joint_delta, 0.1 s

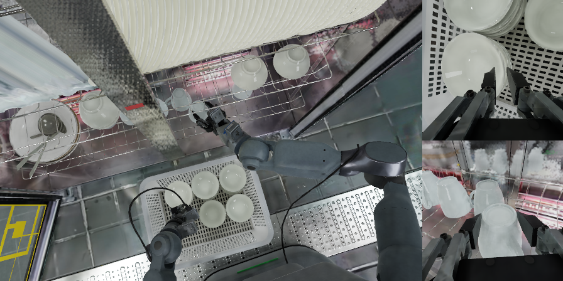R joints -9 60 -57 88 72 -2 36, 647 28 324, 84 37 -40, 41 -91 0, 53. L joints 82 -53 -14 -110 41 24 49, 326 199 121, 37 -23 -90, -93 -16 -34, 17. Camera 296 95 1318, 21 -7 -98, -32 -95 0

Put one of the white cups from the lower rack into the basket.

R500501500500500500501459 L503491490501508493507505
